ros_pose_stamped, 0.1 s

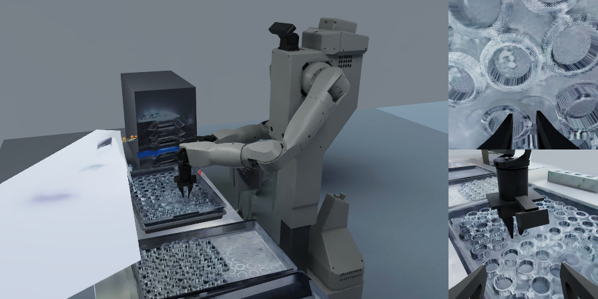R 497 -176 147, 59 79 -15, 80 -60 -1, 62. L 595 -13 51, 0 0 -100, -96 27 0, 20. Base. Camera 1052 1681 918, -34 -88 -34, -93 36 0
right_pose: {position: {x: 0.4970, y: -0.1761, z: 0.1472}, orientation: {x: -0.679, y: -0.337, z: -0.583, w: 0.295}}
right_gripper: {position: 0.0623}
left_pose: {position: {x: 0.5955, y: -0.0130, z: 0.0514}, orientation: {x: 0.605, y: -0.796, z: -0.002, w: 0.000}}
left_gripper: {position: 0.0200}
base: {forward: 0.0000, left: 0.0000, turn_left: 0.000}

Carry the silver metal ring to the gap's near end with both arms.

right_gripper: {position: 0.0632}
left_pose: {position: {x: 0.5920, y: -0.0163, z: 0.0558}, orientation: {x: 0.604, y: -0.797, z: -0.003, w: 0.003}}
left_gripper: {position: 0.0205}
base: {forward: 0.0000, left: 0.0000, turn_left: 0.001}
